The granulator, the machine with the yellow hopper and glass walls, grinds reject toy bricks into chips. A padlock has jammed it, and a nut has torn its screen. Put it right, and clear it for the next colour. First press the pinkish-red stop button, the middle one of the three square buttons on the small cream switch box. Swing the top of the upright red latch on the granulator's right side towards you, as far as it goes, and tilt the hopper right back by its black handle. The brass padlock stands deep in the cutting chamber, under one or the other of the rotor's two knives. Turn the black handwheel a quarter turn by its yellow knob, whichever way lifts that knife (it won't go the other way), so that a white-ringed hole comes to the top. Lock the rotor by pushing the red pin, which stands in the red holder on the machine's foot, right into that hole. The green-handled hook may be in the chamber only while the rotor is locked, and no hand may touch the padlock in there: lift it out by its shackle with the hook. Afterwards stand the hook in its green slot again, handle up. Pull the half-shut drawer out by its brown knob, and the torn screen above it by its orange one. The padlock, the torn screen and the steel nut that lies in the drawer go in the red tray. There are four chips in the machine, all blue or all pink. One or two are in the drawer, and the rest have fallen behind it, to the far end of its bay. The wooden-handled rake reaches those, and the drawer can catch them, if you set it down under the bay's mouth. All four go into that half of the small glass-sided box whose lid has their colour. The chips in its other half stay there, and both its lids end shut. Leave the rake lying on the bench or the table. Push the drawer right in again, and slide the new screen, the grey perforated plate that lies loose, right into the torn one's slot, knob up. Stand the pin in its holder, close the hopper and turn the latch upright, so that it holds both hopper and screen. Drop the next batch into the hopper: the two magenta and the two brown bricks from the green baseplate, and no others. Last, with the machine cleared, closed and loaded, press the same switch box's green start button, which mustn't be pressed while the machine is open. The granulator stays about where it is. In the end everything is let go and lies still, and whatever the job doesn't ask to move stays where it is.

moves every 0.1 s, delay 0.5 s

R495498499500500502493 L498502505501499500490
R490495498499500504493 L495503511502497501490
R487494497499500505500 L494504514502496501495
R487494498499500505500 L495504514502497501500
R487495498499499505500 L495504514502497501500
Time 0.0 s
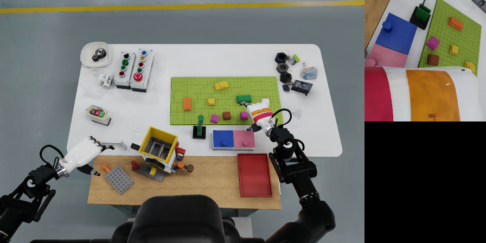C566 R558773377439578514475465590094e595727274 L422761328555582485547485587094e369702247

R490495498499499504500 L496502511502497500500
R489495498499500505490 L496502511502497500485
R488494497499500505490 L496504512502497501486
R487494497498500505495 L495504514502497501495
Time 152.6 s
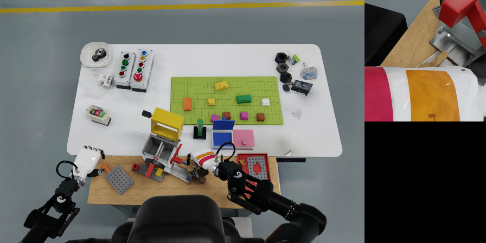C566 R502781324430566471460499592025e591733272 L412790333542591507503491600040e376725239

R525501492
R521501492
R516501494
R512501496
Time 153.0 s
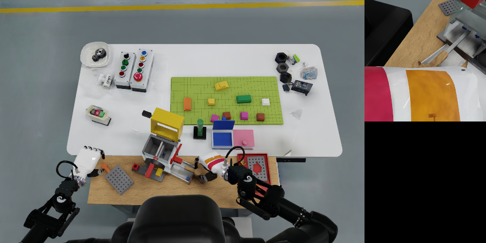C566 R510782321430565471460499592025e597730266 L412790333542591507503491600040e376725239

R510500497
R510500497
R511500497
R511500497
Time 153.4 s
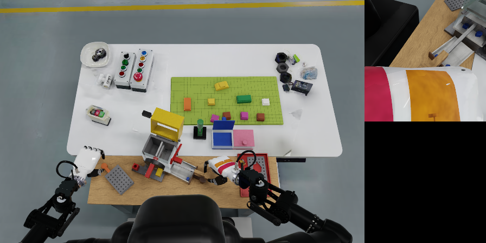C566 R519782317430566471460499592025e603725260 L412790333542591507503491600040e376725239

R515497495
R517494494
R515495495
R512496495
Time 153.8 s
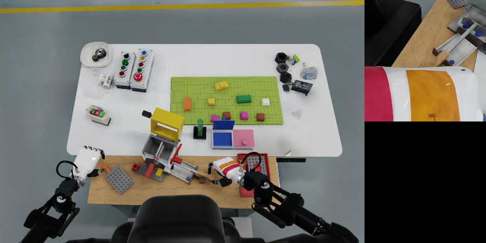C566 R523782316430566471460499592025e605722257 L412790333542591507503491600040e376725239

R510495496
R509495497
R508496497
R507497497
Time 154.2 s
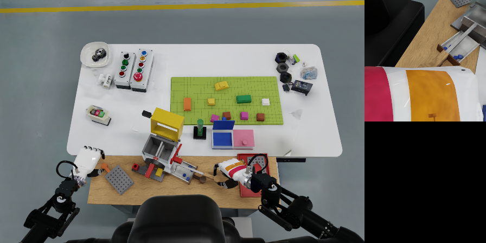C566 R528780314431566471460499592025e608717254 L412790333542591507503491600040e376725239

R506497497
R506497498
R506497498
R504498499
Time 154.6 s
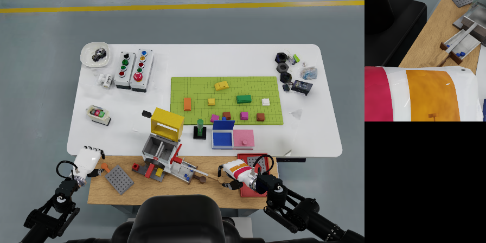C566 R532779313431566471460499592025e610713252 L412790333542591507503491600040e376725239

R502499499
hold
hold
hold
